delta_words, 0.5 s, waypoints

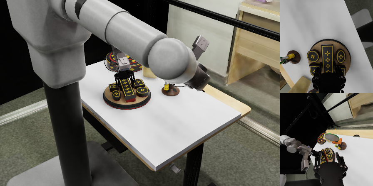R 121 562 1051, -18 37 91, 75 65 -11, 62. L -61 726 1154, 17 97 -17, -97 13 -22, 48. Camera 783, 0 55 83, 100 0 0

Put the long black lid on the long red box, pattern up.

R right 0 open 1 L right 3 down 2 near 1 tipleft 1 close 45
